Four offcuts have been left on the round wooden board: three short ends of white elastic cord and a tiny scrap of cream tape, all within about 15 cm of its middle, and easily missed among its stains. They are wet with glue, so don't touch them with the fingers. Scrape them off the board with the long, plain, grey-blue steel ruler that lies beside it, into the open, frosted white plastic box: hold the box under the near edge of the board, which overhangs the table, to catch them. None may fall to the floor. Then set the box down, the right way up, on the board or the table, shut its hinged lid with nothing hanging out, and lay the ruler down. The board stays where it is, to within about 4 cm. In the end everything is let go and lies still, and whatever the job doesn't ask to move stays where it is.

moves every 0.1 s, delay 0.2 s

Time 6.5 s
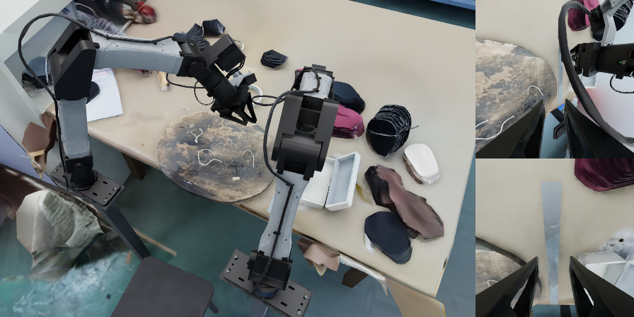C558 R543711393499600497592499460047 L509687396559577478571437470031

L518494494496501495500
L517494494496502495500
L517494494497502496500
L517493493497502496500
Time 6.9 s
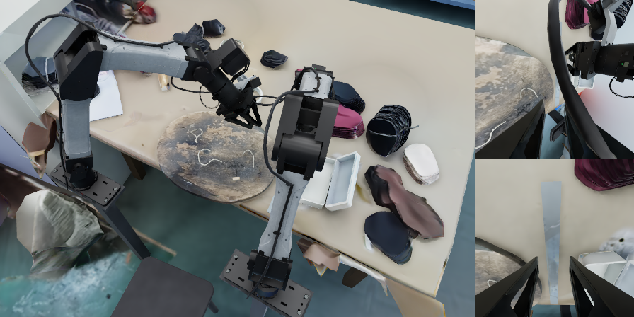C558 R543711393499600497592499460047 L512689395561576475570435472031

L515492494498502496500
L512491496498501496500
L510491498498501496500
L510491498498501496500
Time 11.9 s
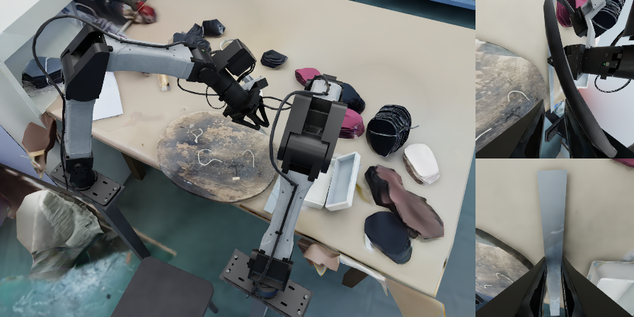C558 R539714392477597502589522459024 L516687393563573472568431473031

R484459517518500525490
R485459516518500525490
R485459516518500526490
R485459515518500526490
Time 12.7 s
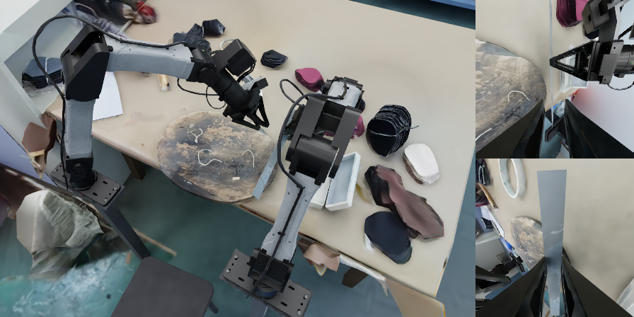C558 R532703397440577522570563467024 L516687393563573472568431473030

R501485506506500504490
R502486505505501503490
R502488504504501503490
R501491502503500502490
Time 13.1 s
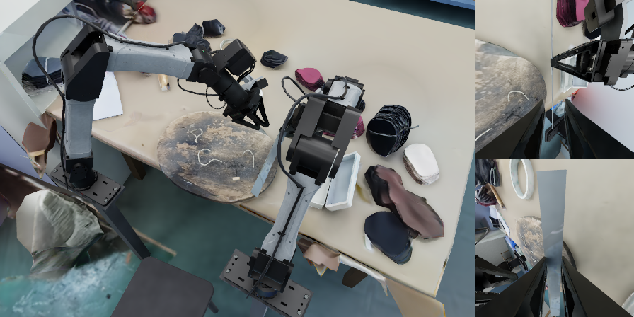C558 R530701398437574524567568469024 L516687393563573472568431473030

R500493502
R500496501
R500498500
hold
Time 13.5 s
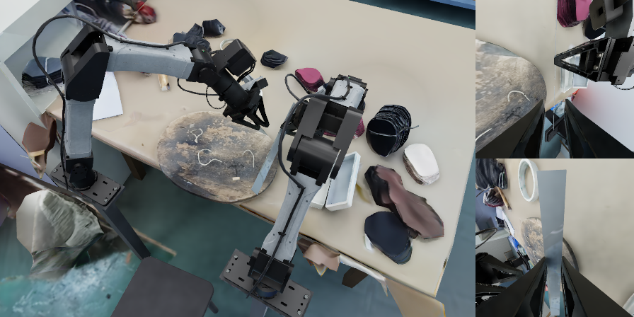C558 R531698399435571527565570471024 L516687393563573472568431473030

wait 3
L508511493
L516521485501501500500
L520529480
L517531484
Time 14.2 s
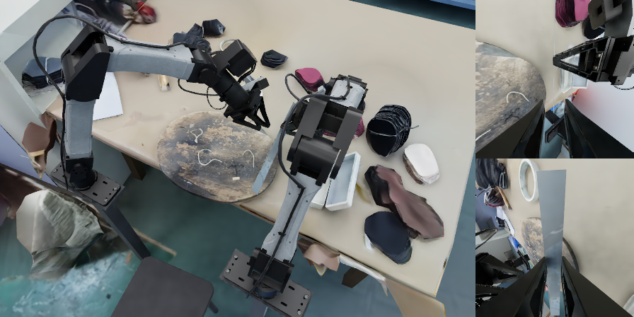C558 R531698399435571527565571472024 L518688392564572473566431472030

L514527492499497503500
L508517499499497502500
L505507502
L504500503500498499470
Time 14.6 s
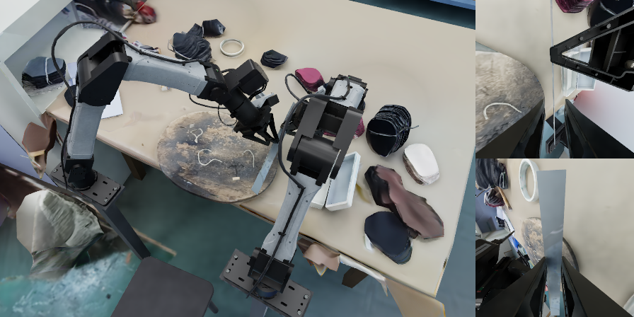C558 R531698399435571527565571472024 L523697386562573472567432470030

L504499503500498499470
L503500502500498499492
L500502503
L500503502
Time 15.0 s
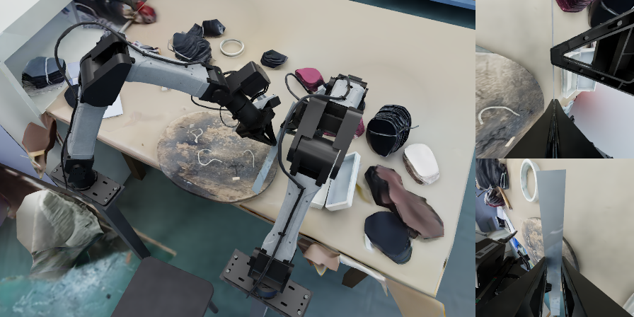C558 R531698399435571527565571472024 L525697385562573472566431470001

L500502502
R499501500500500500523 L499502502
R499501500499500500524 L499503502
R499501500499500500516 L498503501
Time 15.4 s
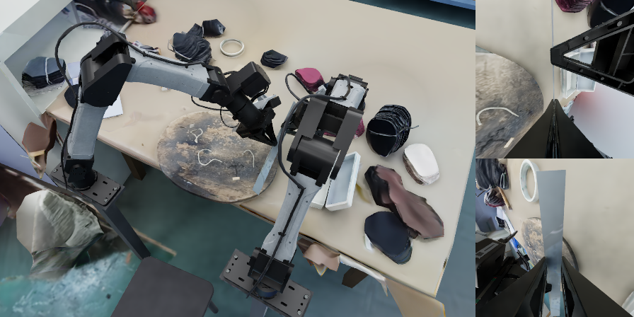C558 R531698399435571527565570472027 L525697385563572472566431471001

L497503498
L497502497
L497503497
R509492496500499499484 L497503497
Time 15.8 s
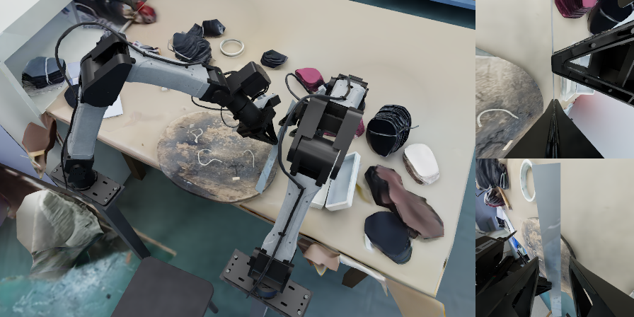C558 R531698399435571527565570472046 L525697386564573474567431472002

R519483492501497498484 L498502497
R523483494505491494492 L484502499502508503499
R524490496509485491500 L469502501505514505499
R516501498508485491500 L471499501506514503499
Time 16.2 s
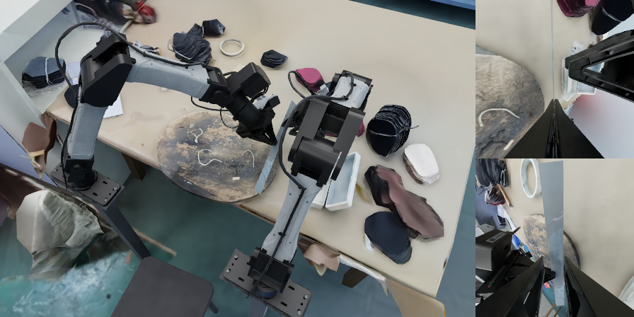C558 R532695397434571524564570470031 L525698386563573474568432472002

R515510497507483491500 L470489506508516500499
R516516494505482491500 L467481506510518498499
R515517495504484493500 L473478505509516496499
R515517495505483492500 L472479507509517496499
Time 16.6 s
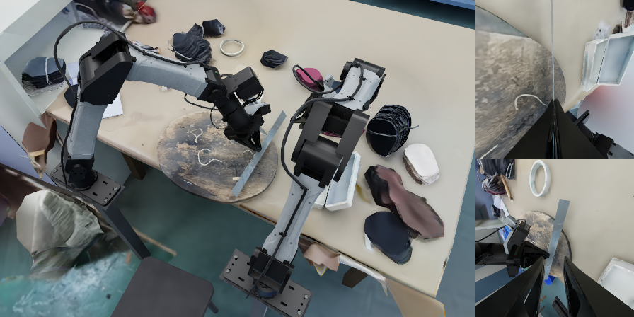C558 R537688396438575522574566486031 L513705386548582469571442460002

R515516494505481492500 L467482506509519499499
R514516495504484493500 L471484505508517499499
R515517495504483492500 L472484507510518497499
R514517494504482492500 L467485507511519498499
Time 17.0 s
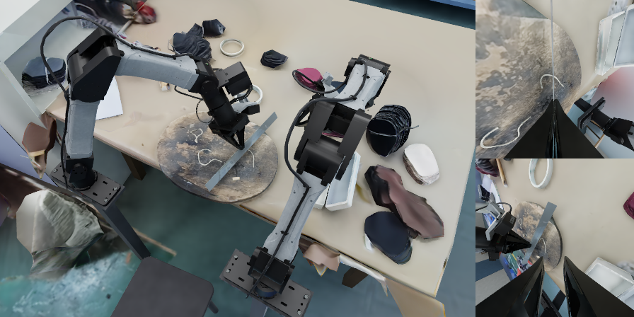C558 R541688394441579517580560502031 L501704387539586466567449446002

R512516495503484493500 L471486508510516498499
R513516495504483493500 L470487510511517499499
R514516494504482492500 L465489510512518500499
R513517495502484493500 L469490509510516500499
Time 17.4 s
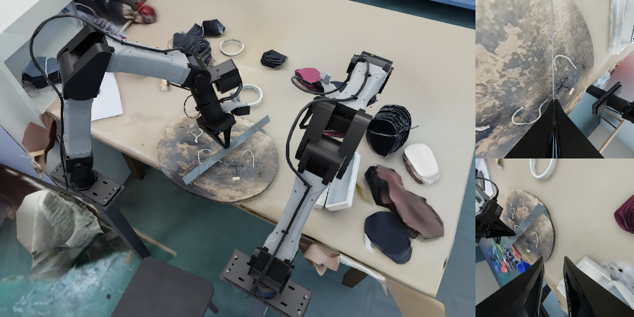C558 R544689392445583513583552518031 L491703387530589465558454433002

R514517494502483493500 L468490511511517500499
R514517493503482492500 L464491511512518501499
R512516494502484494500 L468491510511515501499
R513515493502483493500 L467491511511517501499
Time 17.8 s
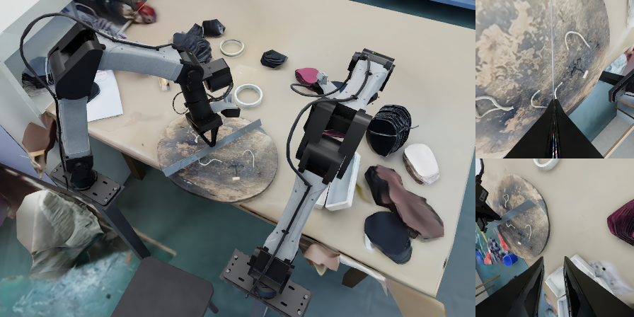C558 R546689391451587509583544534031 L480703389520592467548461421002

R515514494503482492500 L463493511512518502499
R513514494502484493500 L467493510510516502499
R514513494503483493500 L466493511511517502499
R515512494504482492500 L462494511512518502499
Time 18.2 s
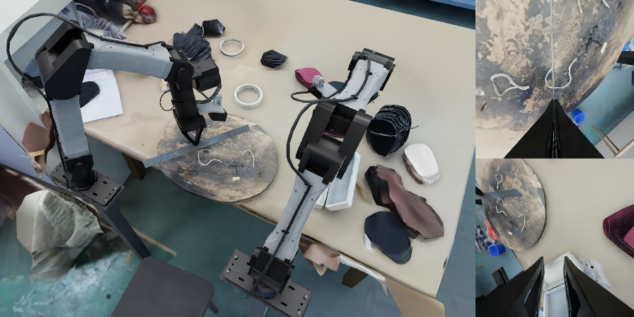C558 R549691389457590505580536548031 L469704390511595471536469412002

R513511495503484493500 L466494510510515502499
R513510494504484493500 L468494510510515503499
R512509494504485493500 L470495510510515503499
R511508492503486493500 L468495509509514503499
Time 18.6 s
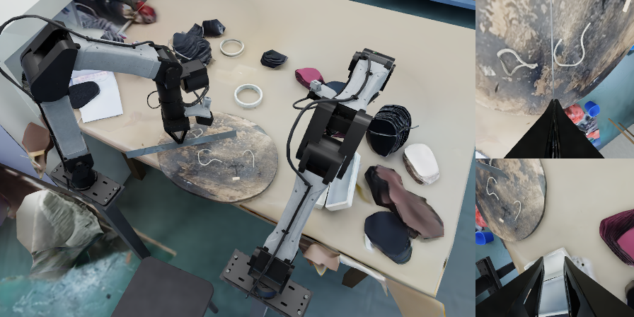C558 R552692388462592503574529560031 L459704391504597476524476406002

R508505492502488494500 L474494509508512502499
R510504491503485493500 L484493508506508501499
R513505490505481491500 L491494506505505500499
R510505491503485493500 L494494505503502500499
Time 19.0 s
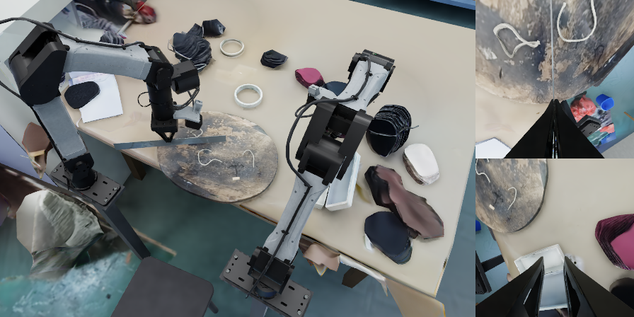C558 R555693387468595502567521572031 L450704393497598483510483402002

R510505490503485493500 L495493504503501499499
R511506491503485493500 L496493504
R511506490502484493500 L497493504
R511505490502484492500 L497495503
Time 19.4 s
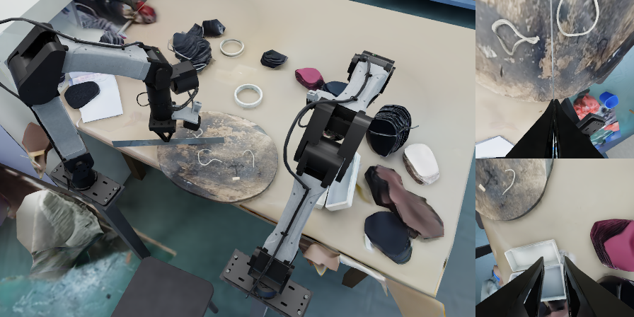C558 R557693386475597504556512582031 L449704393496599484507485401002

R511506490503483492500 L498497502
R511505490503484492500
R509505490501488495500
R506505492500492497500
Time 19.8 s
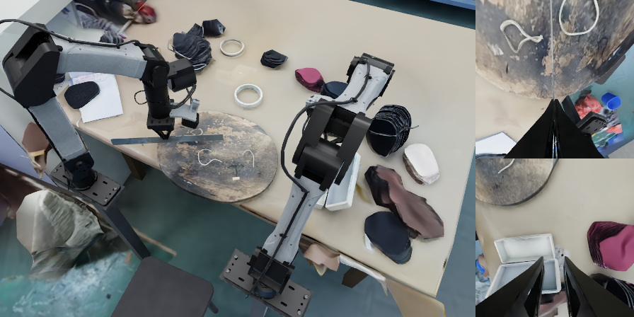C558 R560693386481598505546504589031 L448703394497599486507487401002

R504506493499496498500
R503506494499498499500
R502505495
R502505495
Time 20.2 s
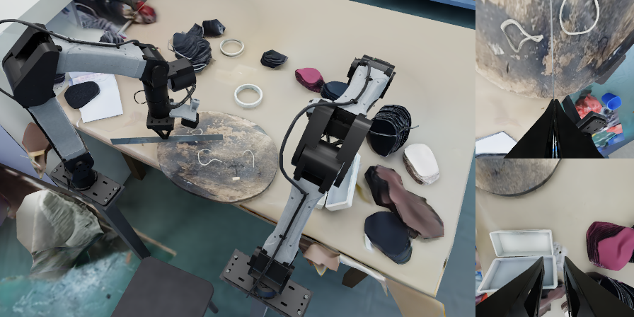C558 R561693384484599506538500593031 L448702394497599487507487401002

R502504496
R502503497
hold
hold
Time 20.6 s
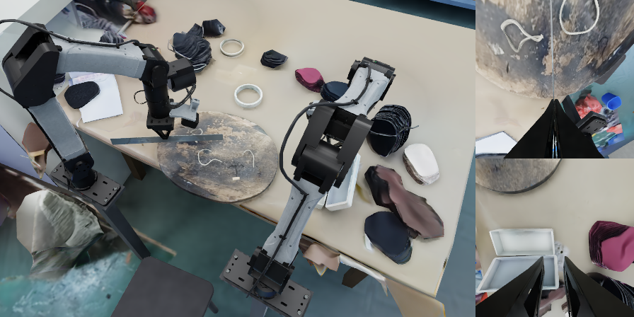C558 R562694383485599505537501593031 L448702394497599487507487401002

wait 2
R498515500
R497530500
R495537498498501501500
R495537497497501502500
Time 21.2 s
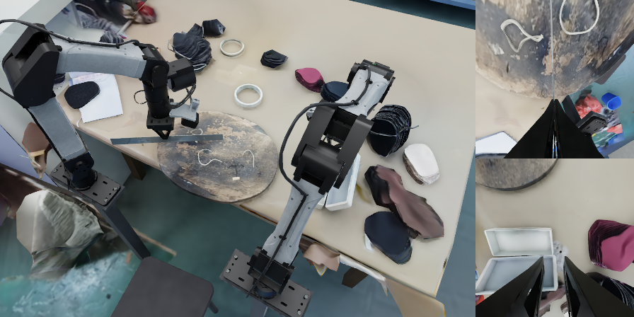C558 R562697384486599507537499593031 L448702394497599487507487401002

R495537499497501502500
R495537498497501502500
R494539497496501503500
R494532496494501503500
